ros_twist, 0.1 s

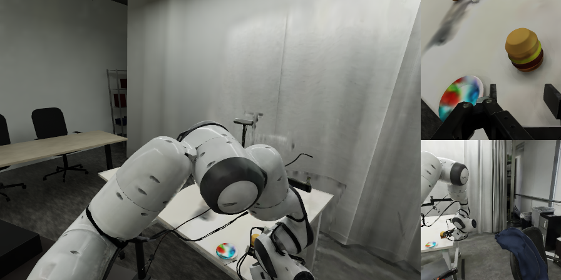R 516 -277 51, 76 45 -47, 24 -86 -44, 58. Camera -262 -370 722, 91 34 -25, 35 -94 0

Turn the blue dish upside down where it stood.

twist: {linear: {x: -0.061, y: 0.064, z: -0.009}, angular: {x: 0.41, y: 0.38, z: -0.35}}
gripper: {position: 0.047}
